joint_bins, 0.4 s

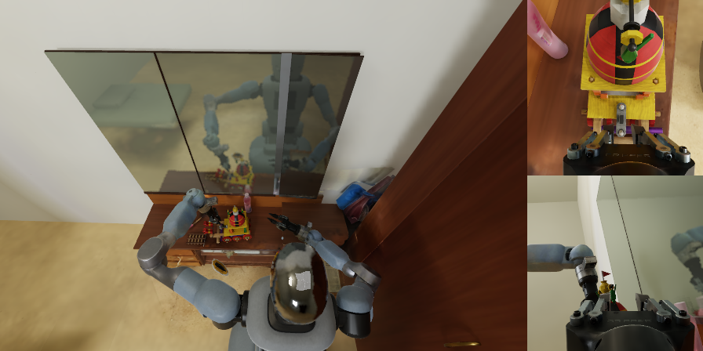R joints -26 59 -31 70 71 26 -49, 516 63 241, 28 91 32, 95 -23 -21, 35. L joints -19 -27 59 -73 -19 15 73, 516 373 151, 4 -29 -96, -99 -15 0, 24. Camera -124 76 1340, 66 2 -75, 3 -100 0

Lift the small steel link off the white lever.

128 128 128 128 128 128 128 89 131 126 129 129 127 127 123 58
